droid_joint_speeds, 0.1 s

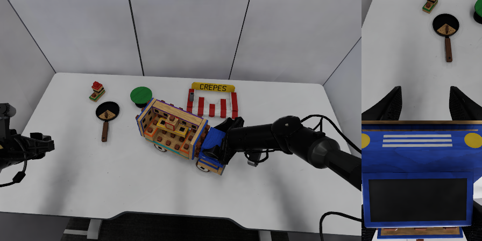R joints 17 95 -54 63 38 82, 327 -77 143, 26 66 -70, -93 37 0, 74. L joints 9 48 -45 0 50 1, 237 347 251, 63 11 -77, 17 -99 -1, 46. Camera 20 -8 695, 56 4 -83, 7 -100 0

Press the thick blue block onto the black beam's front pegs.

[-0.01, 0.06, 0.08, 0.16, -0.06, -0.21, 0.67, 0.00, 0.00, 0.00, 0.00, 0.00, 0.00, 0.52]
